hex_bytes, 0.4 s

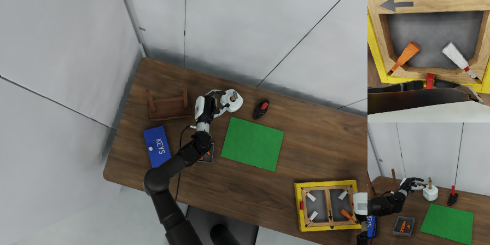R 727 1183 -170, 18 97 -16, -3 17 98, 17, tips -53 134 169, -50 170 165, -38 120 98, -57 127 97, -78 130 93. L 171 1101 264, 95 3 31, -31 -7 95, 36, tips 63 123 172, 58 181 164, 42 123 105, 60 125 99, 80 126 100. Camera 1218, 0 99 15, 100 0 0

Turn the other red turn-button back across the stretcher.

8047B76907CC81B778C02800800800800800800800800800800800800800800800800800800800800800931800800800800800800800800800800800800800800800
